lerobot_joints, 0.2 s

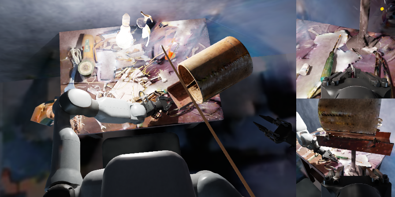R joints 34 -50 -70 98 53 0 -79, 217 -510 335, 64 56 -53, 66 -75 0, 39. L joints 171 86 -73 -77 -86 -16 -18, 414 -224 16, 34 -77 -54, -91 -41 0, 9. Camera 105 -43 1339, 24 -2 -97, -10 -100 0
{"right_j1.pos": 34.4, "right_j2.pos": -49.7, "right_j3.pos": -70.4, "right_j4.pos": 97.7, "right_j5.pos": 53.3, "right_j6.pos": 0.3, "right_j7.pos": -78.9, "right_grip.pos": 44, "left_j1.pos": 170.5, "left_j2.pos": 86.2, "left_j3.pos": -72.9, "left_j4.pos": -77.2, "left_j5.pos": -85.8, "left_j6.pos": -15.9, "left_j7.pos": -17.9, "left_grip.pos": 10}

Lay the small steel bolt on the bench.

{"right_j1.pos": 34.4, "right_j2.pos": -49.7, "right_j3.pos": -70.4, "right_j4.pos": 97.7, "right_j5.pos": 53.3, "right_j6.pos": 0.3, "right_j7.pos": -78.9, "right_grip.pos": 45, "left_j1.pos": 170.6, "left_j2.pos": 86.6, "left_j3.pos": -72.2, "left_j4.pos": -76.6, "left_j5.pos": -86.3, "left_j6.pos": -16.3, "left_j7.pos": -17.7, "left_grip.pos": 0}
